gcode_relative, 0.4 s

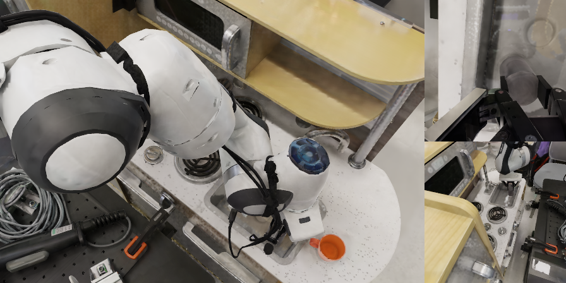R 555 -280 2, -3 0 -100, 98 21 -3, 37. Camera 239 -364 913, 37 34 -87, 68 -74 0

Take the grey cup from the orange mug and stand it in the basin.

G91 G1 X0.1 Y-0.5 Z-1.2 A0.0 B-0.1 C-0.4 S0.3
